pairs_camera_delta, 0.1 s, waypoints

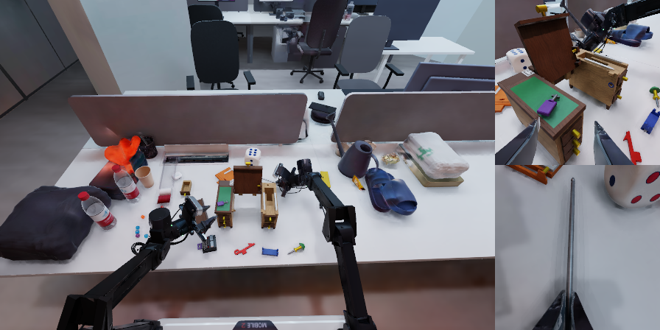R 151 91 1072, -62 15 77, 43 -75 50, 5. L -134 174 778, 76 -29 58, 63 57 -53, 50. Camera 865, 1 -69 -72

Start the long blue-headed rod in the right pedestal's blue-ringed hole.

R: position x=+45 y=-7 z=-47 rotation rx=+1.2 ry=-0.3 rz=+0.0 grip=-5 | L: position x=+0 y=+0 z=+0 rotation rx=-0.2 ry=+0.1 rz=+0.2 grip=+1
